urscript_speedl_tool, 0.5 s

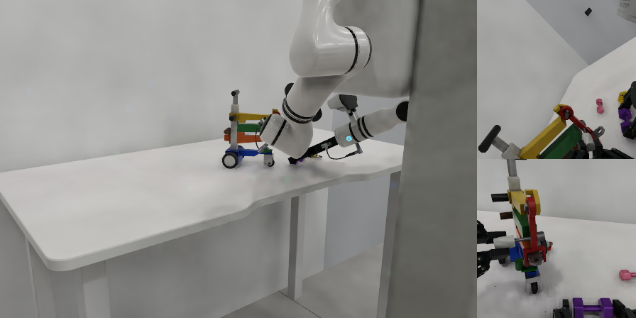R 174 302 1167, -69 50 52, 60 0 80, 61. L 90 218 1087, 3 20 98, 69 71 -16, 13. Camera 318, 0 26 97, 100 0 0

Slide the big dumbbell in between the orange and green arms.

speedl(in_tool([0.000, -0.001, 0.000, 0.00, 0.01, 0.00]), a=5) # right
rq_move(223) # right
speedl(in_tool([0.000, 0.000, 0.000, 0.00, 0.00, 0.00]), a=5) # left
rq_move(255) # left
